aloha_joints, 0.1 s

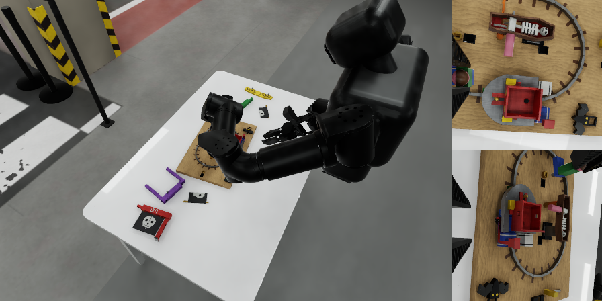R joints 13 -47 46 -128 -45 18 -47, 318 -94 106, 77 22 -60, 26 -97 -2, 29. L joints -71 33 -87 -96 48 63 -22, 459 33 143, 9 -33 -94, -96 -27 0, 19. Camera 49 745 1082, 31 -55 -78, -87 -50 0
[-1.236, 0.582, -1.523, -1.684, 0.834, 1.095, -0.382, 0.19, 0.228, -0.822, 0.798, -2.234, -0.785, 0.322, -0.812, 0.30]

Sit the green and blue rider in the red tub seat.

[-1.245, 0.519, -1.535, -1.641, 0.823, 1.112, -0.395, 0.00, 0.222, -0.820, 0.810, -2.230, -0.762, 0.326, -0.815, 0.30]
